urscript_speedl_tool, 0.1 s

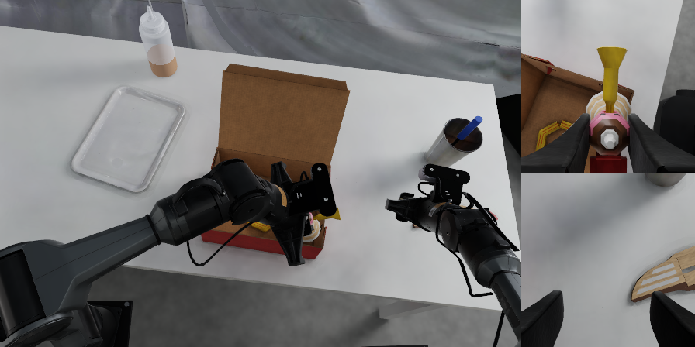R 356 745 269, 10 88 46, 98 0 -21, 63. L 105 642 209, 50 86 12, 15 5 -99, 28. Camera 851, 4 91 41, 100 -5 0

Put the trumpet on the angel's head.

speedl(in_tool([0.016, 0.039, 0.019, -0.08, -0.17, 0.41]), a=5) # right
rq_move(86) # right
speedl(in_tool([0.103, 0.066, 0.068, -0.09, -0.03, 0.08]), a=5) # left
rq_move(255) # left
